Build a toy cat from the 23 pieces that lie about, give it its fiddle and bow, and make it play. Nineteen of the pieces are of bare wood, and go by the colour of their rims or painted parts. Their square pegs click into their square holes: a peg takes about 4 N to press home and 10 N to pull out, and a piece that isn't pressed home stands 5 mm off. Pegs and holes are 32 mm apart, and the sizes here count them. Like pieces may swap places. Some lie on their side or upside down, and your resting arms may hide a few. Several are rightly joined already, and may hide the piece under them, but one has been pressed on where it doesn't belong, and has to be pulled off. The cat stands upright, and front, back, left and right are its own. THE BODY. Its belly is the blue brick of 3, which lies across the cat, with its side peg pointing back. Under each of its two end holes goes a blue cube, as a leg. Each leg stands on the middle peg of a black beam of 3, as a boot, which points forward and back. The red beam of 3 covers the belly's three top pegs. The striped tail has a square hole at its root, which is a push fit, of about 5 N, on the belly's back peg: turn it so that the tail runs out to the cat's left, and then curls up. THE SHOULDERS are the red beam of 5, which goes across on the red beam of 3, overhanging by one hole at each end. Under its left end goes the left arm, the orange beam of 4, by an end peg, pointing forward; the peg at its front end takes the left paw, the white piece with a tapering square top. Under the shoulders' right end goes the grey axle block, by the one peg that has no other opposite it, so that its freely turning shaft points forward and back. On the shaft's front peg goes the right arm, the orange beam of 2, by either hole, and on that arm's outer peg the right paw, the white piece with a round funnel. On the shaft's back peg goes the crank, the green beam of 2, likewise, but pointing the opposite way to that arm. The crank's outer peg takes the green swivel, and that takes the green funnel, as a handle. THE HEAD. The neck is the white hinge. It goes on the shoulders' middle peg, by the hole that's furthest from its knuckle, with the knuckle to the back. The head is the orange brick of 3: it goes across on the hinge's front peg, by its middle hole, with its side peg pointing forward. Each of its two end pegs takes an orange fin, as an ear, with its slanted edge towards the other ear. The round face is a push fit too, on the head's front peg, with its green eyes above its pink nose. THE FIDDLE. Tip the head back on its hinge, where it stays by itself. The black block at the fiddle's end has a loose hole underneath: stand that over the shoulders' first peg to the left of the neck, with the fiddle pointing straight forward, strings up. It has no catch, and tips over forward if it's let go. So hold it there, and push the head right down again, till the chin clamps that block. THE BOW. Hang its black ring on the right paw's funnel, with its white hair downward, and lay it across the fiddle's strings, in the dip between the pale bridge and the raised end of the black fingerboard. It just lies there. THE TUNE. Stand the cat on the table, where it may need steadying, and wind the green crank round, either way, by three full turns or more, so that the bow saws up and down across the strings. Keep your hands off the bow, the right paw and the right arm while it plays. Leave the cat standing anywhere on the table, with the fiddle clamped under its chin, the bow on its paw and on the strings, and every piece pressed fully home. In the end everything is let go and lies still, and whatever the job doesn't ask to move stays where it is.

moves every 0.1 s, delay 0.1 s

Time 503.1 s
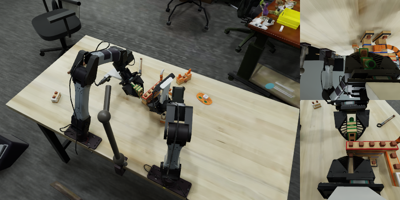C551 R498747444436548560567496574013 L484748461554573457562501579031

L500503499
L500503499
L500503499
L500503499
L500503499
L500503499
L500503499
L500502499
hold
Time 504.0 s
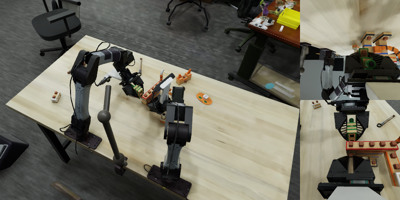C551 R498747444436548560567496574013 L484749460553573456562502578031

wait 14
L501501497501501500490
L503501494500503500490
L505500493501503500490
L506499494501503500490
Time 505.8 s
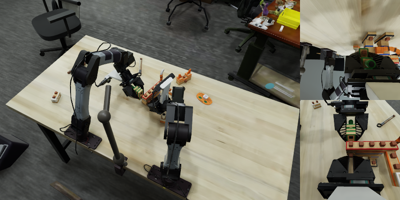C551 R498747444436548560567496574013 L485750458552572455564503577031

L504498497
L503498498
L503497498
L503497498
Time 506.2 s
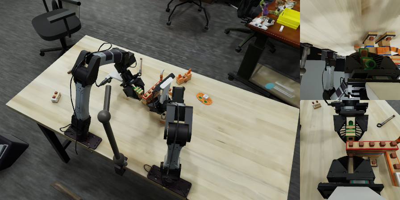C551 R498747444436548560567497574013 L485750458551573455564503577031

L503497498
L503497498
L503497498
L503497498
L503497498
L503497498
L503497498
L503497498
L503497498
L503497498
L503495504502500498490
L503493509504499498490
L504491510504499497490
L505489510504499496490
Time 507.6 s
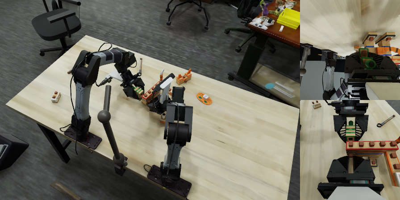C551 R498747444436548560567497574013 L485750458550574455564502576031

L505489509503499495490
L505488508503499495490
L505487508502499495490
L506486508502498494490
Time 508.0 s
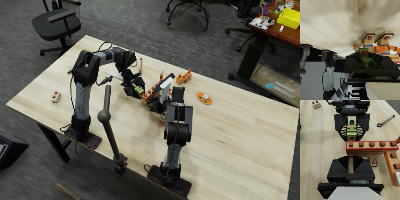C551 R498747444436548560567496574013 L486749459551574456565500576031

L506487506502498494490
L506489505501499495490
L502493502500499497490
L500497499499499499490
L500497499
L500497499
L500497499
L500497499
L500497499
L500497499
L500497499
L500497499
L500497499
L500497499
L500497499
L500497499
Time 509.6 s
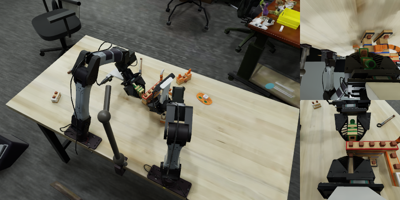C551 R498747444436548560567496574013 L486748460552574457564500576031

L500497499
L500497499
L500497499
L500498499
L500498499
L500498499
L500498499
L500498499
L500498499
L500498500
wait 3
L498499503
L496499506500498500490
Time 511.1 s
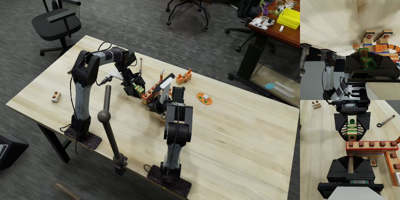C551 R498747444436548560567496574013 L486748459553573456564500577031

L494499509
L492501512501497501490
L493503511502498502490
L494505509503500502490
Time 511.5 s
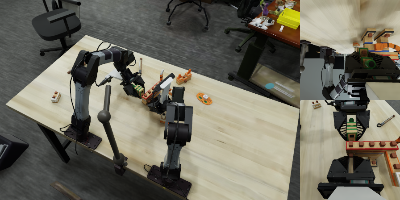C551 R498747444436548560567496574013 L486747459555570455562502578031

L494508508503501503490
L494509506503502503490
L494511505503502503490
L494512504502503503490
L494512505502502503490
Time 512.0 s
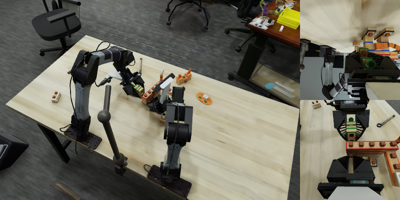C551 R498747444436548560567496574013 L485746459555569454562502578031

L494512505502502503490
L494512506502502504490
L494512506502502504490
L494512506502501504490
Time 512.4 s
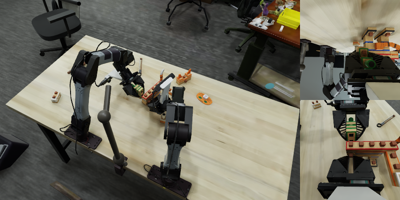C551 R498747444436548560567496574013 L485746459556569454562502578031

L494512507503501504490
L495513508503501504490
L495513508503502504490
L494513508503502504490
L495513508503501504490
L495513508503501504490
L495513508503501504490
L495513508503502504490
L495513508503502504490
L495513508503501504490
L495513508503501504490
L495513508503501504490
L495513508503502504490
L495513508503502504490
L495513508503502503490
L495513508503501504490
L495513508503501504490
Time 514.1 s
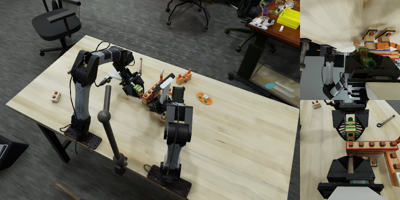C551 R498747444436548560567496574013 L485746458556569453562503578031

L495513508503501504490
L495513508504502504490
L495513508503502504490
L493513511503500504490
L491513514503499504490
L489513516503498504490
L488513517504498504490
L490515515505499504490
L492516512505501505490
L496516507505502505490
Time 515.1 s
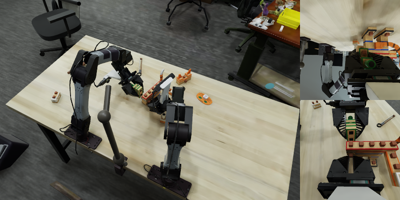C551 R498747444436548560567496574013 L484745459558567453560503580031

L497516505506503506490
L497517505506503506490
L498517504506503506490
L496517507506502506490
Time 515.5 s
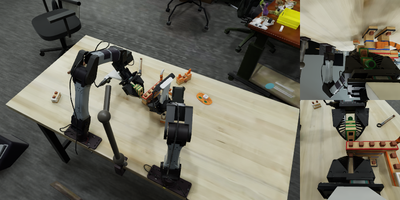C551 R498747444436548560567496574013 L485745458557567453561503579031

L496517507506502506490
L496517507506502506490
L496517507506502506490
L496517507506502506490
L496517507506502506490
L495515507505502505490
L495513507504501505490
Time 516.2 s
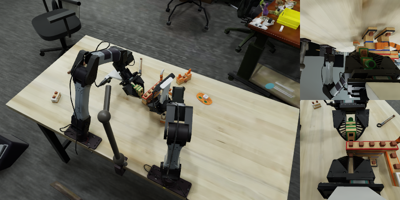C551 R498747444436548560567496574013 L485746459556569454562502578031

L495511506503501504490
L494510505502500504490
L494510505501500504490
L494509505501500504490
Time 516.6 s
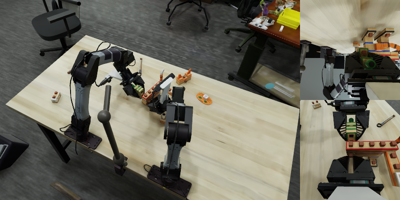C551 R498747444436548560567496574013 L485747459555570454563501578031

L494508505501500503490
L494508505501500503490
L494509505501500503490
L494509506501500503490
L494508505501500503490
L494508505501500503490
L494508506501500503490
L494508505501500503490
L494508505501500503490
L494508505501500503490
L494508505501500503490
L494508505501500503490
L495508505501500503490
L496508504501500503490
L497506503
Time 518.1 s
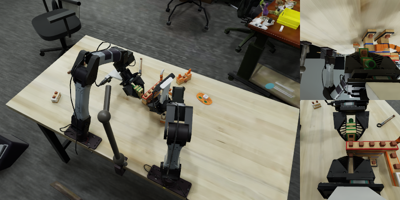C551 R498747444436548560567496574013 L485748459553571455563502577031

L498504503
L498504503
L498503503
L498503503
L499503502
L499503502
L499503502
L499503503
L499503503
L499503502
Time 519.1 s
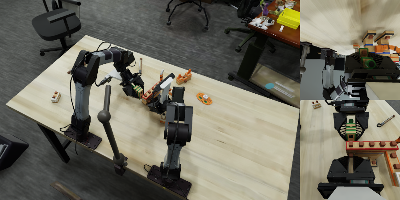C551 R498747444436548560567496574013 L485748459553572455563502577031

L499502502
L499501502
L499501502
L499501502
L499501502
L499501502
L499501502
L500501502
L500501502
L500501502
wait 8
L502499499
L504499497500502500490
L505499495
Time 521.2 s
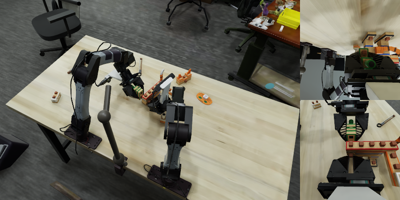C551 R498747444436548560567496574013 L484749459552572455563503577031

L505499493500503500490
L503499493
L503499494
L502499495
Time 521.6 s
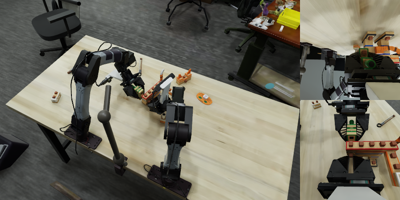C551 R498747444436548560567496574013 L485749459552572455564502577031

L501499496
L501499496
L501499496
L501499496
L501499496
L501499496
L501499497
L501499497
L501499497
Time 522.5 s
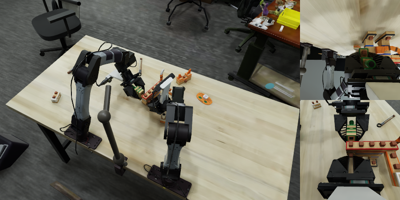C551 R498747444436548560567496574013 L485749459551573454565502576031

L501499497
L501499497
L501499497
L501499497
L501499498
L501499498
L501499498
L501499498
L501499498
L501499498
L501499498
L501499498
L501499498
L499498499
L498498501500500500490
L498497500
L498495499
L498494499499499499490
L498493498
L499492497
L499491496498499498490
L500491495
L500490495498500498490
L501493497
L501497499500500499490
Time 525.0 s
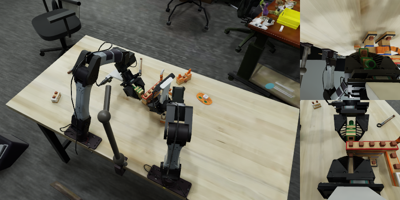C551 R498747444436548560567496574013 L485749458551573454565503576031

L501497499
L501497499
L501497499
L501497499
L501497499
L501497499
L501497499
L501497499
L501497499
L501497499
L501497499
L501497499
L501497499
L501497499
R498496502502499500490 L506496494499500497490
R495492503504498501490 L510494489497499496490
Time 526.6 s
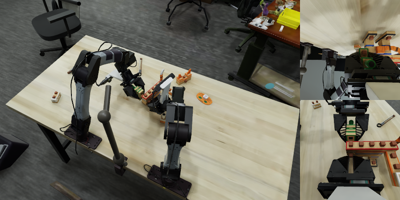C551 R498747444436547560567496574013 L485749458551573454565502576031

R493490504505498501490 L510495488497498495490
R492487505506497501490 L511493485498498493490
R491485506507496502490 L513492484497499493490
R490483506507496502490 L514490483495501493490
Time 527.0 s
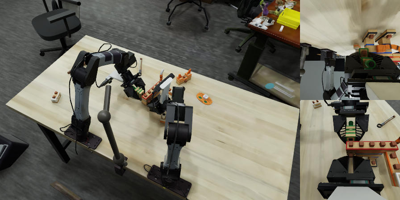C551 R498747444435547560566495575013 L486749457554573457563499578031

R489481507507496503490 L516489481489502496490
R487480507508496503490 L517487479485503498490
R485477508509495504490 L519485477484503497490
R484474509510494504490 L521484474483503495490
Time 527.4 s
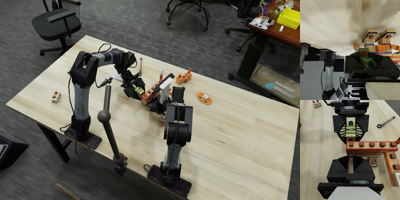C551 R498747444435547560566495575013 L486749457553573457563501578031

R482473509512493504490 L521483471485502491490
R480470509514492503490 L522481469486503488490
R478467510515491504490 L524479466485503487490
R476464510516490504490 L526477463483503486490
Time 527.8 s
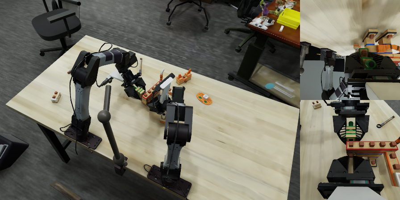C551 R498747444435547560566496575013 L487748457552573456563502578031

R477464510517490504490 L526477465482503484490
R477464511517490504490 L526476467480503481490
R477464511517490504490 L526476467480503481490
R477463511517490504490 L526475467480503482490
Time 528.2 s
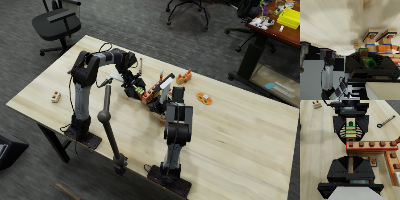C551 R498747444435547560566496575012 L487749456553572455563502578031

R477464511516491504490 L525477466485503489490
R477464511516491504490 L524477463489504494490
R478464511516491504490 L524477464489504494490
R477464511517490504490 L524477464489505493490
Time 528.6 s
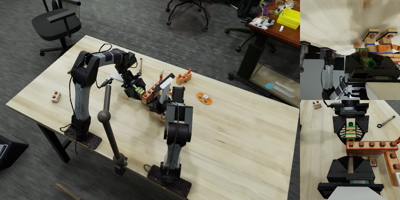C551 R498747444435547560566496575012 L487749456553573456562502578031

R477464511517490504490 L524477464486503489490
R477464511517490504490 L524477465484501486490
R477464511517490504490 L525477466484505486490
R477464511516491504490 L526477467484509486490
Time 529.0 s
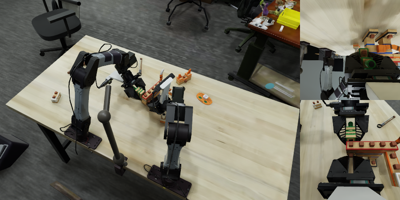C551 R498747444435547560566496575012 L487749456553573457561502579031

R478464511516491504490 L526477467484508487490
R477464511516491504490 L525477466483505487490
R477465511516491504490 L525477466483503487490
R478464511516491504490 L525477466483503487490
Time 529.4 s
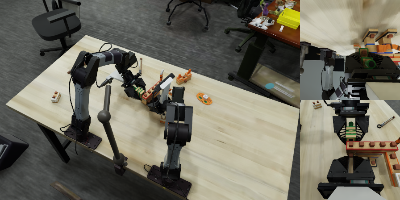C551 R498747444435547560566496575013 L487748457552573456563501578031

R478464511516491504490 L525478465484504487490
R477465511516491504490 L525478465484504487490
R477465511516491504490 L525478466484504487490
R478465511516491504490 L525477466484504487490
R478464511516491504490 L525477466484504487490
R477465511516491504490 L525478466483504487490
R477464511516491504490 L525477466483504487490
R478464511516491504490 L525477466483504487490
R485476508511494503490 L517486477488502491490
R493488504505498501490 L509493488493501496490
R498495502502500500490 L504498495497500498490
R502502500499502500490 L500503502500500501490
R504505499497503499490 L497505505501500502490
R505508498496503499490 L495507508502499503490
R507510497495504499490 L493508510503499504490
R508512496494504499490 L491510512504499505490
R508512496494504499490 L491510512504499505490
R506512495494504499490 L491510512504499505490
R506511495494504499490 L492510512504499505490
R506512495494504499490 L492510512504499505490
R506512495494504499490 L492509511504499505490
R506511495494504499490 L492509512504499505490
R506512495494504499490 L492509512504499505490
R506512495494504499490 L492509511504499505490
R506512495494504499490 L492509512504499505490
R506512495494504499490 L492509512504499505490
R506512495494504499490 L492509511504499505490
R505511495494503499490 L492509512504499505490
R505510495494503499490 L492509512504499505490
R504510495494503499490 L492509512504499505490
R504510496495503499490 L492509512504499505490
R505510496495503499490 L492509512504499504490
R505510495495503499490 L493509510503499504490
R505510495494503499490 L494508509503499504490
R505510496495503499490 L494508509503499504490
R505510496495503499490 L494508510503499504490
R505510496495503499490 L494508510503499504490
R505510496494503499490 L494508510503499504490
R505510496494503499490 L494507510503499503490
R504509496495503499490 L494508510503499504490
R504509496495503499490 L494507509503499503490
R503506498497502499490 L497505506502500502490
R500502499498501500490 L500503502500500501490
R499501500499500500490 L502502500499500500490
R498499500500500500490 L504500498498500499490
R498499500500500500521 L503501498
R499499500500500500521 L502501499
R499499501500500500517 L502501500
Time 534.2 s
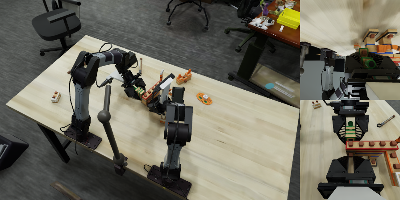C551 R499749443438550560568497573031 L487749456552573456563502578031

R496493502503498501500 L502501500
R495490503504497502500 L502501500
R494489503505496502500 L502501500
R499480499504496503500 L502501500
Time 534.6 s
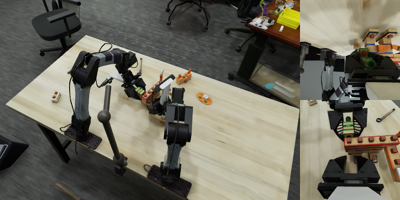C551 R499750443439551560570498572032 L487749456552573456563502578031

R504471495503497503500 L502501500
R508463491495502508500 L502501500
R510453492490507513500 L502501500
R507457495483511518500 L502501500
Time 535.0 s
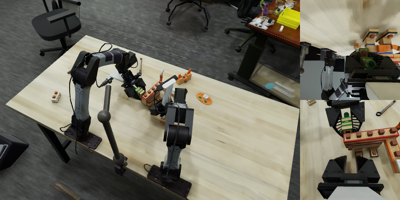C551 R504747439441556559574508566032 L487749456552573456563502578031

R504468494476515522500 L502501500
R501479493471517524500
R500483493469519524500
R501484496469521523500
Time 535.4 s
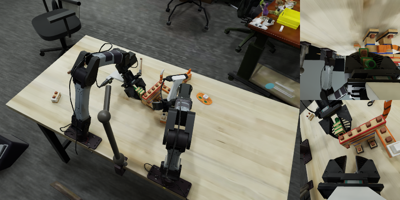C551 R506742437443561555582535546032 L487748456552573456563502578031

R502487497468523522500 L501502501
R504491497467525520508 L500502501
R505492497467527519508
R506491498468528518509
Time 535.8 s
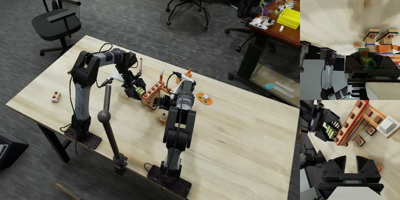C551 R508741435444569546580560507037 L487749456552572455563503578031

R507491499468529517505
R507492500468529516507
R507492500469530515505
R507493499469531514508
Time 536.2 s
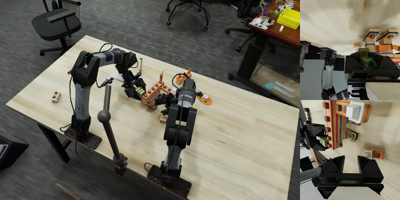C551 R511741434447578535563563455048 L487749456552572455563503578031

R508493498470532513506
R508493498470533512508
R508493498470534511505
R508493498470535509508
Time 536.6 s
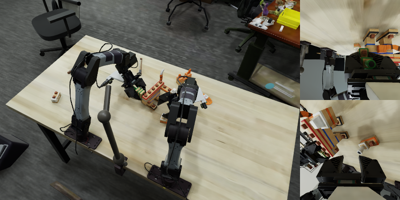C551 R514742432450583525536546419057 L487749456552572455563502578031

R509494497471535508506
R510494496472535507505
R511495495473535507500
R511496495476532506500
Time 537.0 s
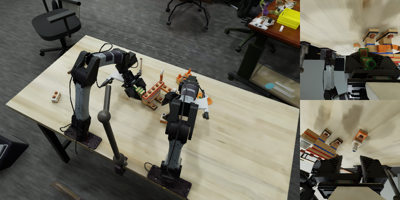C551 R517743431453587517507522403063 L487749456553572456563502578031

R510496495479529505500
R505501497485522504500
R501505500490515503500
R497509504496508502500
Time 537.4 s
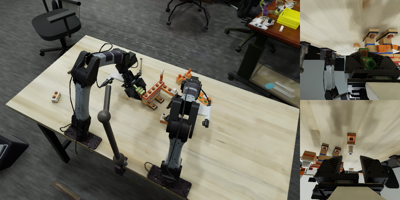C551 R521744429455589510478500402064 L487749457553572456563502578031

R495512505499504502500
R493512507
R493509510503499502500
R494503511504498502500
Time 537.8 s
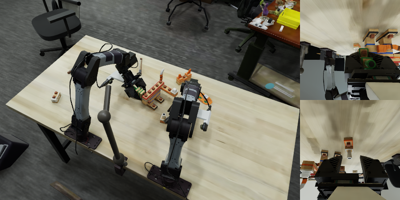C551 R522749428456589508471494405064 L487749457553572456563502578031

R493500510504498502500
R494498508504498503500
R493497507504497503500
R493497507504497503500
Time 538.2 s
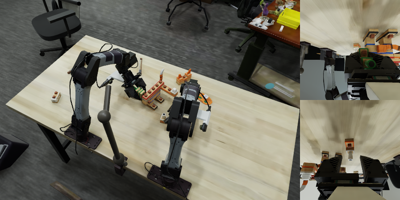C551 R522750428456590509470495405064 L487749456553572456563502578031

R493497507504497503500
R493497507504497503500
R493496507504497503500
R493496507504497503500
R493496506503497503500
R493496506503497503500
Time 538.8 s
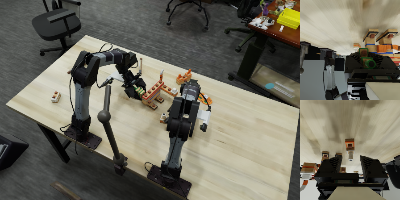C551 R522750429456590509470495405064 L487749456553572456563502578031

R493496506503497503500
R493496506503497503500
R493496506503497503500
R493495506503497503500
R494495506503497502500
R497495505503498501500
R498495505503499501500
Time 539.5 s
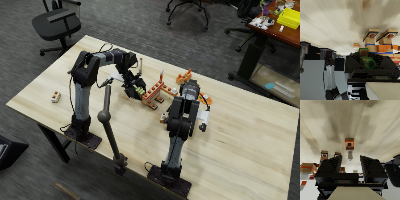C551 R521751429455589509471495404064 L487749456553572456563502578031

R499495505503499501500
R499495505503499501500
R499495505503499501500
R499495505503499501500
R499495505503499501500
R499496505503499500500
R499496505503499500500
R496503505503498500500
R493509506503497501500
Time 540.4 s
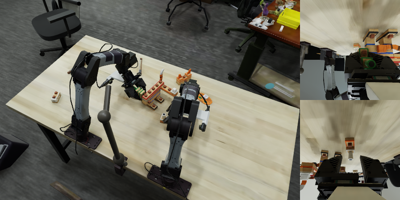C551 R521750429455589509471495404064 L487749456553572456563502578031

R490515505502497501500
R490520503501497501500
R491520503
R492517504
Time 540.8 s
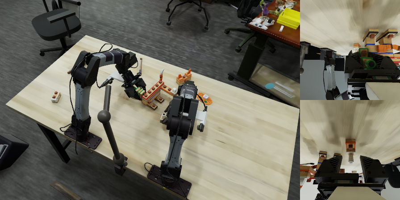C551 R518756430454588509475496403064 L487749456553572456563502578031

R494515505
R495514504
R496512503
R496511502
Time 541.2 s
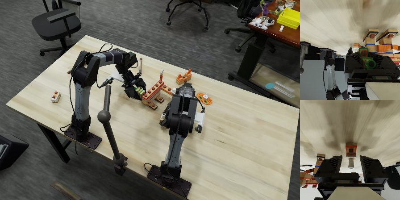C551 R516760431454588509476498403064 L487749456553572456563502578031

R496507502
R497504501
R498503500
R498502499
